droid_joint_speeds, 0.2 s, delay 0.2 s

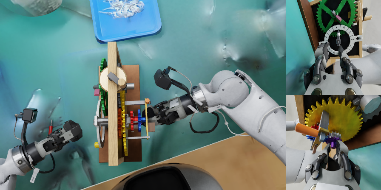R joints -75 -62 61 -79 3 -41 64, 302 -24 126, -6 98 -19, 53 -13 -84, 18. L joints 76 -55 -62 -60 -32 -47 -67, 338 168 114, 23 -97 -8, -20 -13 97, 27. Camera 233 5 946, 17 -5 -98, -30 -96 0

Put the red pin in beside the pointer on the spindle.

[0.00, 0.00, 0.00, 0.00, 0.00, 0.00, 0.00, 0.88, 0.23, 0.17, -0.33, -0.55, 0.77, 0.48, 0.25, 0.77]
